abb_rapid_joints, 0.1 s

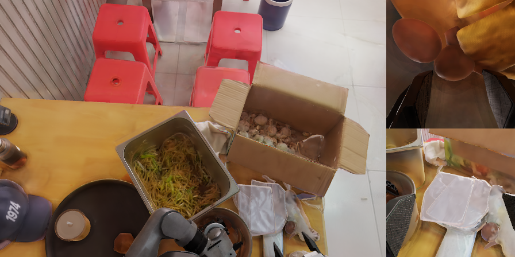R joints 22 -19 -67 -36 30 42 73, 167 -279 169, 89 37 -26, 37 -93 -5, 82. L joints -110 -7 -104 -9 -24 72 -48, 208 -70 47, 38 9 -92, -55 82 -15, 47. Camera 56 -10 1092, 42 1 -91, 6 -100 1
T_ROB_R: MoveAbsJ [21.9,-18.6,-67.3,-35.6,30.0,41.8,73.4], vmax, fine, tool0;
T_ROB_R: g_MoveTo 82.2;
T_ROB_L: MoveAbsJ [-110.4,-6.9,-103.9,-8.5,-23.9,72.0,-47.7], vmax, fine, tool0;
T_ROB_L: g_MoveTo 47.2;

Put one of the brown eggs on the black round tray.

T_ROB_L: MoveAbsJ [-108.3,-7.1,-106.5,-6.5,-22.1,69.8,-46.1], vmax, fine, tool0;
T_ROB_L: g_MoveTo 46.9;
